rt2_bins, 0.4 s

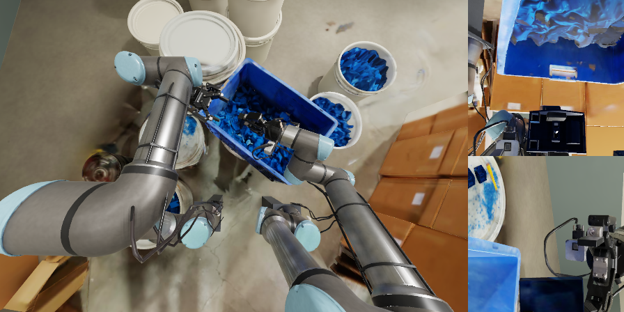R 470 48 797, 45 84 -31, 15 27 95, 39. L 498 124 811, -36 -91 -21, 93 -36 -2, 85. Camera 248 74 1308, 13 1 -99, 2 -100 -1

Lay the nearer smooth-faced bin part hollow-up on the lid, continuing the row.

0 128 128 128 128 128 128 176 116 94 119 127 127 132 6
